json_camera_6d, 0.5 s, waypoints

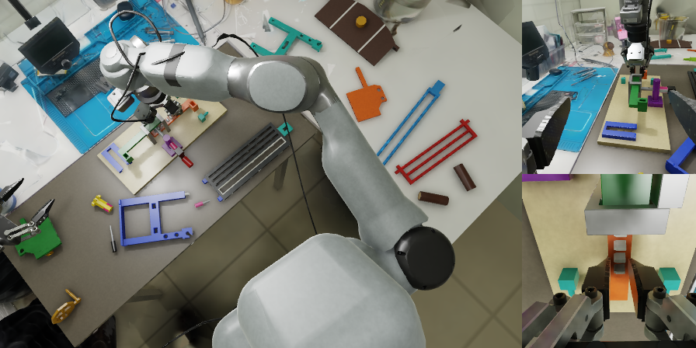R -223 -172 1112, 16 11 98, -70 -68 20, 18. L -480 36 882, 53 -76 38, 85 52 -14, 79. Camera 1074, 0 -26 -96
{"right": {"position": [-0.223, -0.172, 1.112], "rotation": [-0.690, 0.723, 0.034, -0.705, -0.682, 0.196], "gripper": 0.018}, "left": {"position": [-0.480, 0.036, 0.882], "rotation": [0.089, -0.400, -0.912, 0.845, 0.515, -0.143], "gripper": 0.079}}

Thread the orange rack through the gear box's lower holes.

{"right": {"position": [-0.231, -0.165, 1.109], "rotation": [-0.690, 0.723, 0.026, -0.706, -0.681, 0.194], "gripper": 0.000}, "left": {"position": [-0.480, 0.036, 0.882], "rotation": [0.089, -0.400, -0.912, 0.845, 0.515, -0.143], "gripper": 0.080}}
